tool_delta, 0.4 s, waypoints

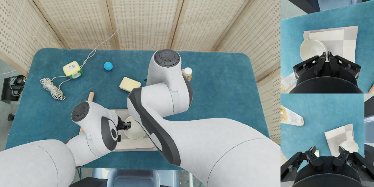R 64 678 230, -2 100 -2, -27 -2 -96, 85. L -74 780 117, 34 94 -1, -94 34 0, 6. Camera 862, 0 93 36, 100 0 0

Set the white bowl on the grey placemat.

R438456539501501505500 L511517525500500502498
